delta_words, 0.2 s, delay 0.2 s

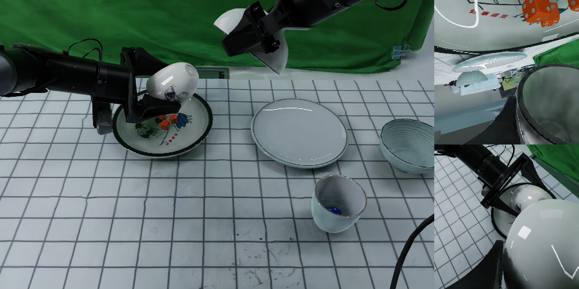R 51 255 432, -65 68 34, 56 13 82, 96. L -79 411 500, 89 38 27, -19 -22 96, 75. Camera 505, 1 74 67, 100 -1 0

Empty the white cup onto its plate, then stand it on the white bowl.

R right 0 tipaway 0 close 41 L left 2 down 6 near 3 tipnear 1 cw 1 tipright 1 close 40
